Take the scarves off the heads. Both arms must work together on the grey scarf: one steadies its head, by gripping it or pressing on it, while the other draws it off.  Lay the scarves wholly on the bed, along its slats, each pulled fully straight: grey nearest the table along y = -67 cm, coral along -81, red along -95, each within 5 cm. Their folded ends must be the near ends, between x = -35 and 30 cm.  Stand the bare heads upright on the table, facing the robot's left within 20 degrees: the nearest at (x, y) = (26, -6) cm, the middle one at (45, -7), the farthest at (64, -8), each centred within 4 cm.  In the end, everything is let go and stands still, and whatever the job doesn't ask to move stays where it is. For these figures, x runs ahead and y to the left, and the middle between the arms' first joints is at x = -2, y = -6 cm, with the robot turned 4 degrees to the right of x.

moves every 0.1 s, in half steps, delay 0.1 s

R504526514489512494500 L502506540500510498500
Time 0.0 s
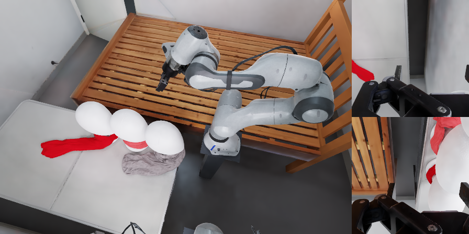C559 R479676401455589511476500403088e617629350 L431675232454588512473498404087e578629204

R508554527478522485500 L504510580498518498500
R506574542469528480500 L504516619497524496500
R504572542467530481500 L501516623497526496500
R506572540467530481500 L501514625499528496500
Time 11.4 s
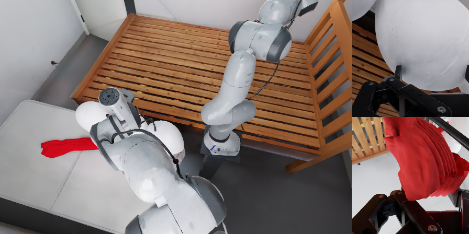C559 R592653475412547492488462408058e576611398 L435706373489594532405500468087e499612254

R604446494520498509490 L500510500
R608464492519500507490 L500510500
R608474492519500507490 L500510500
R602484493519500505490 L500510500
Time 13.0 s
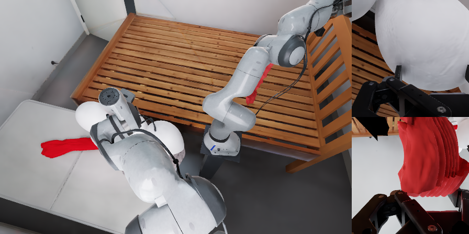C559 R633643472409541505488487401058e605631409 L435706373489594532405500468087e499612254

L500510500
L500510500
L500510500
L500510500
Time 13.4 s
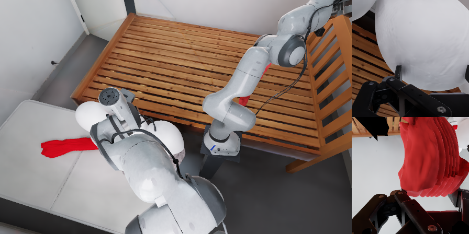C559 R633643472409541505489487401058e605631409 L435706373489594532405500468087e499612254

L500510500
L500510500
L500510500
L500510500
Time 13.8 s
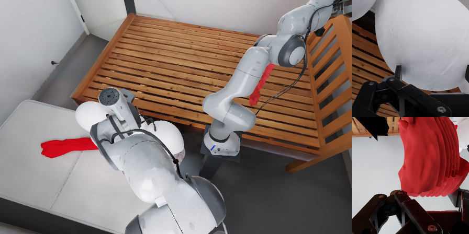C559 R633643472409541505489487401058e605631409 L435706373489594532405500468087e499612254

L500510500
L500510500
L500510500
L500510500
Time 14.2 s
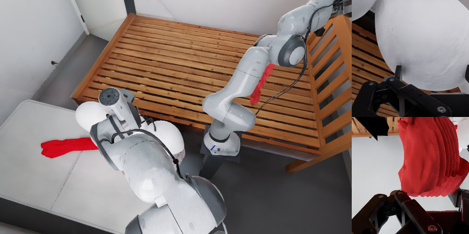C559 R632643472409541505489487401058e605631409 L435706373489594532405500468087e499612254

L500510500
L500510498
L500510500
L500510500
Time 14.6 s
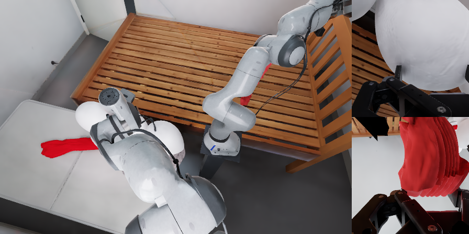C559 R632643472409541505489487401058e605631409 L435706373489594532405500468087e499612254

L500510500
L500510500
L500510500
L500510500
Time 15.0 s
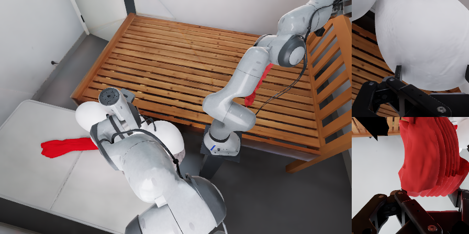C559 R632643472409541505489487401058e605631409 L435706373489594532405500468087e499612254

L500510500
L500510500
L500510500
L500510500
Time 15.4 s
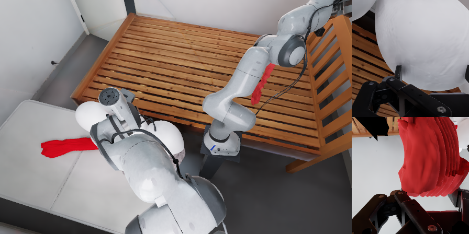C559 R633643472409541505489487401058e605630409 L435706373489594532405500468087e499612254

L500510500
L500510500
L500510500
L500510500
L500510500
L500510500
L500510500
L500510500
L500510500
L500510500
L500510500
L500510500
L500510500
L500510500
L500510500
L500510500
L500510500
L500510500
L500510498
L500510500
L500510500
L500510500
L500510498
L500510500
L500510500
L500510500
L500510500
L500510500
L500510498
L500510498
L500510500
L500510500
L500510500
L500510500
L500510500
L500510500
L500510500
L500510500
L500510500
L500510500
L500510500
L500510498
L500510500
L500510500
L500510500
L500510500
L500510500
L500510500
L500510500
L500510500
L500510500
L500510500
L500510500
L500510500
L500510500
L500510500
L500510500
R496532503 L500482498
R494564503 L500454498
R465584509 L486428504502498500500
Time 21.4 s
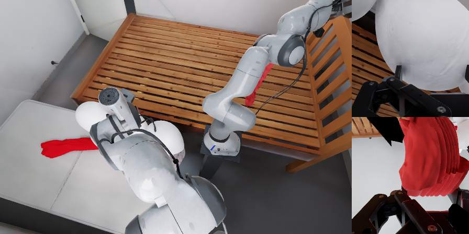C559 R632649472409541505489487401057e601628409 L435703373489594532405500468087e499612253

R439580511500500498490 L477424506502496502500
R407564514501502492490 L446460514504490501500
R392558518503502491490 L422486522507486503500
R386558519503502491490 L407502528509484505500
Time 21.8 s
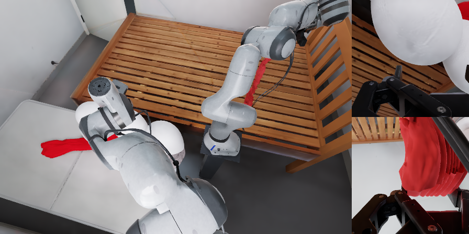C559 R615663476410544505489488401057e587619407 L424693375485593534408500461087e498613254

R390562519501502492490 L409500528509484505500
R392562518501504492490 L413494525507486505500
R390558519501504494490 L411496526507484505500
R390560519501504494490 L409500528509484505500
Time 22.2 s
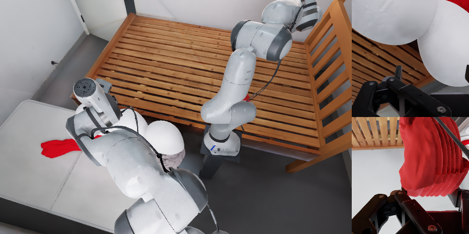C559 R595674480413548506487489401057e575610397 L408694380479590537412499452087e490619260

R390560521501502492490 L411500530509484505500
R392562520501502492490 L415504525509486503500
R392560520501502492490 L421510524507486503500
R394562520501502492490 L456530515505492503500
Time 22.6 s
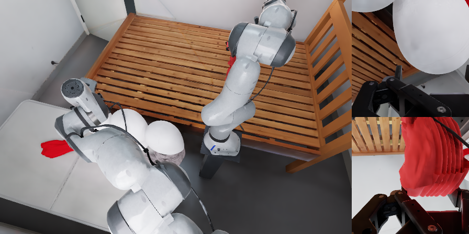C559 R572687484415553507486491401057e571606385 L390695384472588539419500442087e483627266

R390558523501504492490 L485542508
R390558523501504492490 L505526503
R392560522501502494490
R394562522501502494490 L496490501
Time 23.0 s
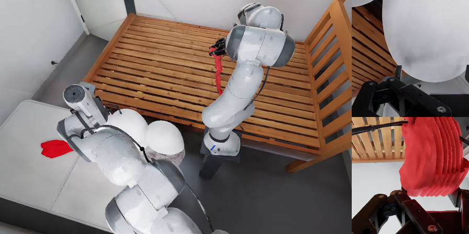C559 R547701488419558508484492402057e568605383 L386702386470586540420500440087e480631269

R394564524501502492490 L500494500
R396568524503504491490
R396568524503504491490
R400574521501502492490
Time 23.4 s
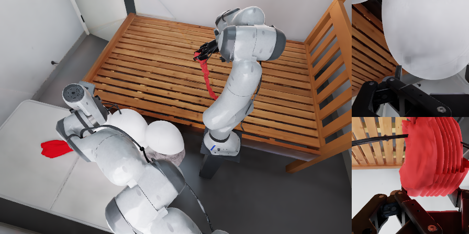C559 R527713492422562510482494402057e562606388 L386702386470587540420500440087e480631269

R398572522501502492490
R401572525501502494490
R400572523503502493490
R400574523503502491490
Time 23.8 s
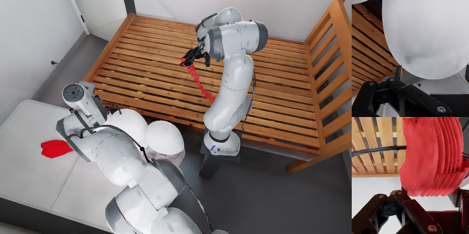C559 R506728496426566511481495402057e552609397 L386701386470587540420500440087e480631269

R400574523503504491490
R400572523501502492490
R402574523501502492490
R404580523501502492490
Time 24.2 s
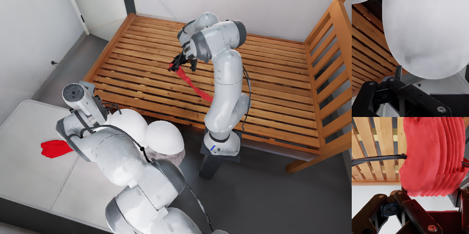C559 R486744500430571512480497402057e538617407 L386701386470587540420500440087e480631269

R404582521503504491490
R408584522503504491490
R410584522503502491490
R410586522500502490490
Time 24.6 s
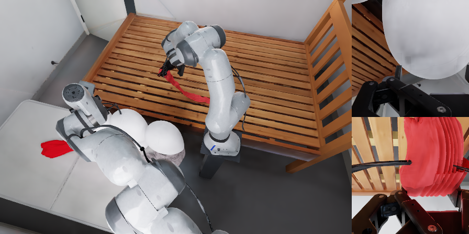C559 R464763504436575514479500402057e522632416 L386701386470587540420500440087e480631269

R410588522500504490490
R410590520500504490490
R412590519501504492490
R418594519502502490490
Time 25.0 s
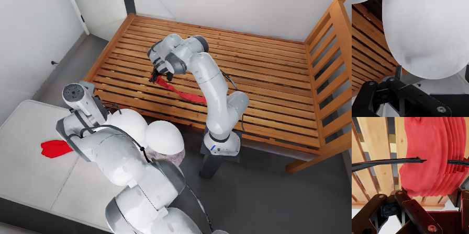C559 R448780506441579515477501403057e511648420 L386701386470587540420500440087e480631269

R420596518502502490490
R423602516500504488490
R425604515500504488490
R440592515502502490490
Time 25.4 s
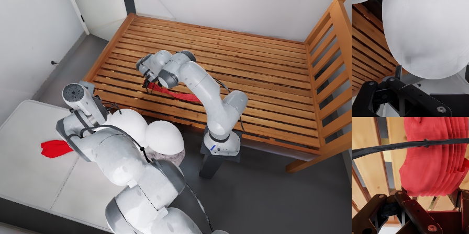C559 R430803509449585516476504403057e500675420 L386701386470587540420500440087e480631269

R449580514503502491490
R466560513
R473552510499502496490
R487528506
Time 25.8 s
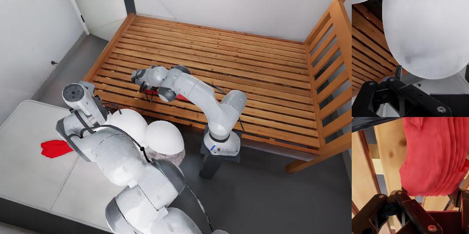C559 R423816511453586518476507403057e498693418 L386701386470587540420500440087e480631269

R494508503
R498494500
hold
hold
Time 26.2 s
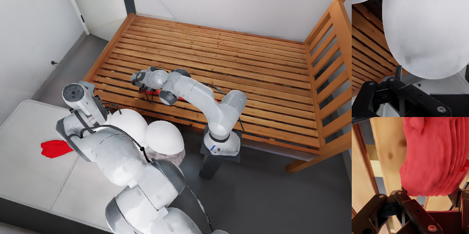C559 R421818511454587518476507403057e498699418 L386701386470587540420500440087e480631269

hold
hold
hold
hold
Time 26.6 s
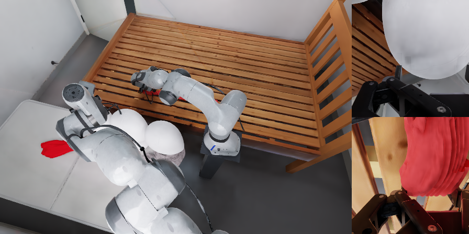C559 R422818511454587518475507403057e498699418 L386701386470587540420500440087e480631269

R500500500500500500515
R500500500500500500515
R500500500500500500515
R500500500500500500509
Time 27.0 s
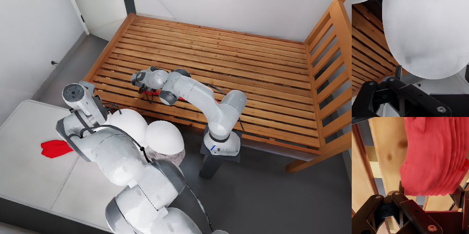C559 R421818511454587518475507403068e498699418 L386701386470587540420500440087e480631269

hold
hold
hold
hold
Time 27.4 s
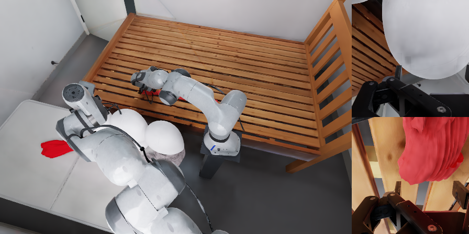C559 R421818511454587518475507403072e498696418 L386701386470587540420500440087e480631269

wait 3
R517468493
R534438487
R543410475
R544410471496498501500
R519422438475494498500
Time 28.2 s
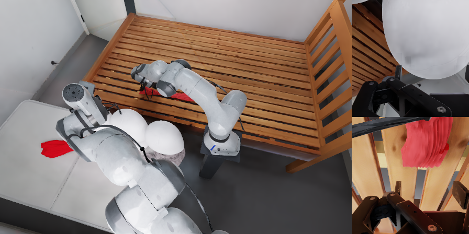C559 R428803508453587517475506403072e497677418 L386701386470587540420500440087e480631269

R488426411457490496500
R468424396448488494500
R464432396448488492500
R464438394446488492500
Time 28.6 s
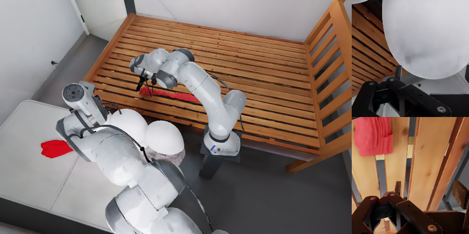C559 R424788489454588487482477404072e499662416 L386701386470587540420500440087e480631269

R463434400446488494500
R461432401446488494500
R461434401446488494500
R459434401446486494500
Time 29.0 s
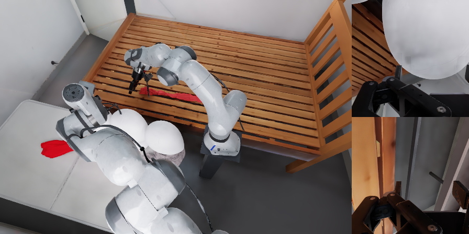C559 R415774466461577450488442420072e501660417 L386701386470587540420500440087e480631269

R459436401447486496500
R459434403447488496500
R459434403446488494500
R456440397449488496500
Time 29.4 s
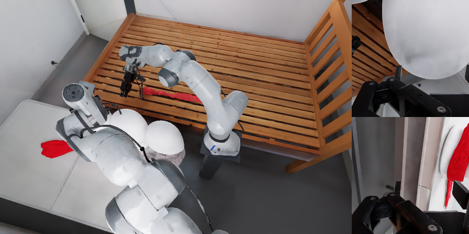C559 R405757441470547417493412452072e501671421 L386701386470587540420500440087e480631269

R454448396453488495500
R460486397471494496500
R467518404488498498500
R480530422
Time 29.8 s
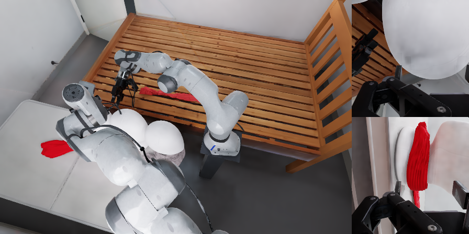C559 R398752422476528407493404473072e499680420 L386701386470587540420500440087e480631269

R487524443
R497510482
hold
R501498504
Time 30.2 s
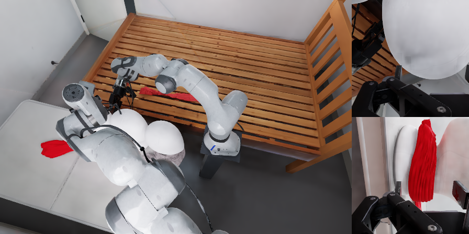C559 R395756412475527407493404474072e496676417 L386701386470587540420500440087e480631269

hold
hold
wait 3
R492508475500500500493 L496516499
R482514450500500500493 L493530497
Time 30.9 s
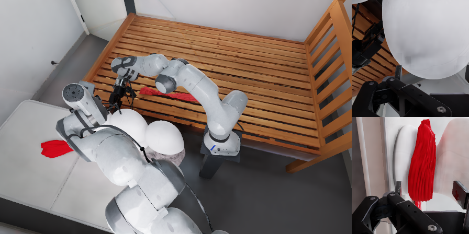C559 R395756412475527407492404474072e496676416 L386702386470587540420500440087e480631269

R481516440502500502495 L494532499
R485510454 L496520503
R494504475 L500512502
R495508479 L500518500
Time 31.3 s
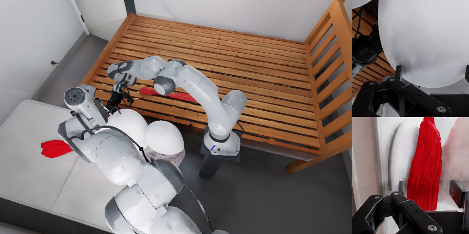C559 R392758401476528407493404473065e494674413 L385706386470587540420500440087e479632269

R496506484 L500518500
R497502492 L500516498
L500516498
L500516498
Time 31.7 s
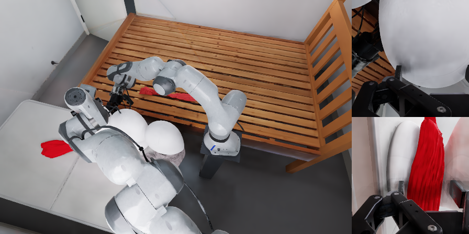C559 R391759399475527407493404474065e493673412 L385706386470586541420500440087e479632269

L500516498
L500516498
L500516498
L500516498
L500516498
L500516498
L500516498
L500516498
L500516498
R500500498500500500460 L500514498
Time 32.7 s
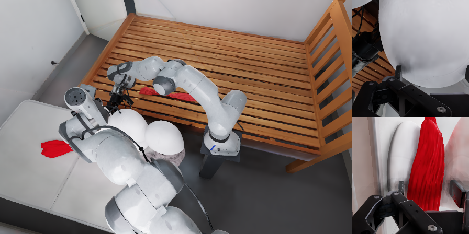C559 R391759399475527407493404473065e493673412 L385706386470586541420500440087e479632269

R499500496500500500460 L500512498
R499502496500500500460 L500510498
R499502496500498500460 L500508498
R499500496500498500460 L500510498
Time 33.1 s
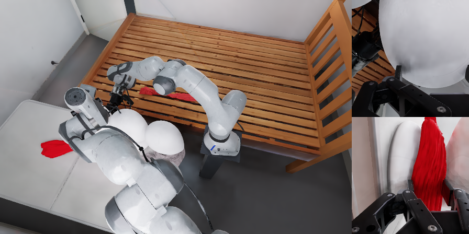C559 R391759399475528407493404473039e493673412 L385706386470586541420500440087e479632269

R499500496500498498461 L500510498
R504498512500500498461 L500508498
R506494525500500500461 L500508498
R510492537 L500508498
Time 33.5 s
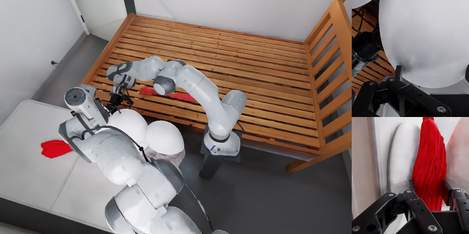C559 R391759400475528407493404473039e494673413 L385706386470586541420500440087e479632269

R512492539 L500508498
R509494535 L500508498
R507494535 L500508498
R505498521 L500508498
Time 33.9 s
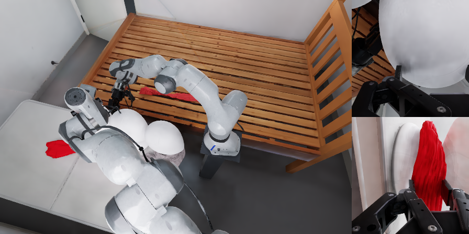C559 R393757408475528407493404473039e495675415 L385706386470586541420500440087e479632269

R503500508 L500508498
R499502496 L500508498
L500508498
L500508498
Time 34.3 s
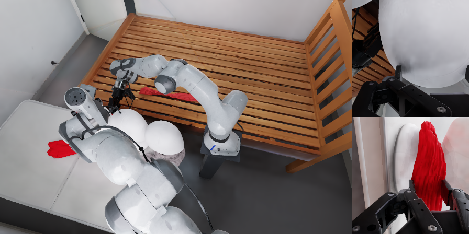C559 R394757409476527407493404473039e496676416 L385706386470586541420500440087e479632269

L500508498
L500508498
L500508498
L500508498
L500508498
L500508498
L500508498
L500508498
R496502486500500500521 L500508498
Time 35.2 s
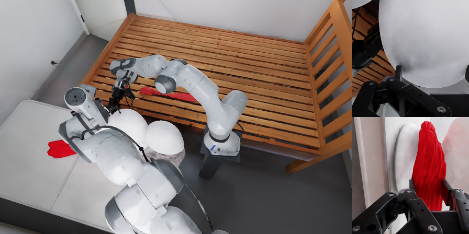C559 R394757409476528407493404473039e495675415 L385706386470586541420500440087e479632269

R492506473500500500521 L500508498
R488508463500500500521 L500508498
R489506465500500500514 L500508498
R495502483 L500508498
